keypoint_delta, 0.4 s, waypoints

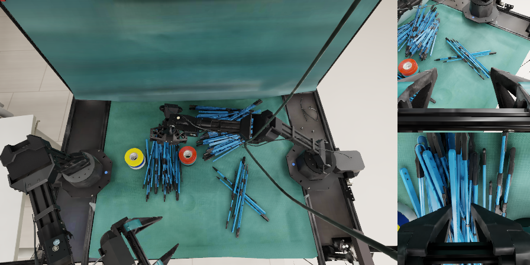R -140 940 400, -23 97 1, 97 23 3, 17. L -78 615 25, 74 43 51, 58 -1 -82, 70. Camera 980, 0 90 43, 100 0 0

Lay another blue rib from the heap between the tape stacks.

R501494506513503502479495501 L500500500503500496498500503
